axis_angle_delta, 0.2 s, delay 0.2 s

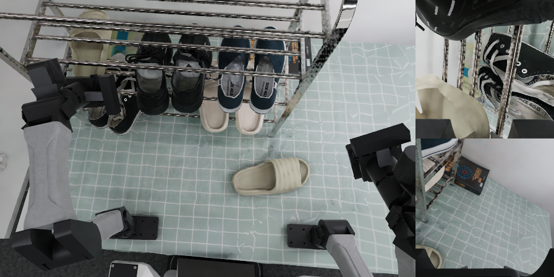R 204 -323 282, 81 -3 -59, 26 -88 40, 49. L 373 400 238, 68 -13 -72, -73 -10 -68, 19. Camera 23 48 915, 30 1 -96, 5 -100 0

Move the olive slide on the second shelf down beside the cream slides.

right position: 0.0 0.0 0.0; rotation: -0.26 0.76 0.60 0.1; gripper: 4.9
left position: 1.0 -0.4 0.7; rotation: 0.38 -0.84 -0.38 1.7; gripper: 0.1
